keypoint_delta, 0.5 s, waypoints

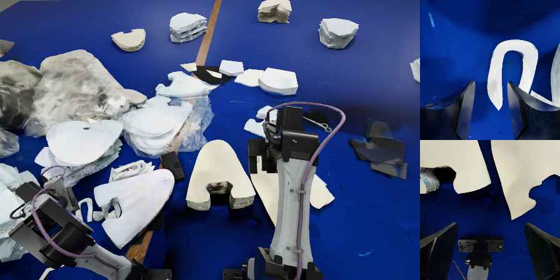R 177 560 322, 1 89 45, 100 0 0, 87. L -588 826 292, -27 86 44, 88 4 47, 42. Camera 873, -1 78 62, 100 1 0

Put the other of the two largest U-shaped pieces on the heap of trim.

R500500500 L499524498522506495512512493
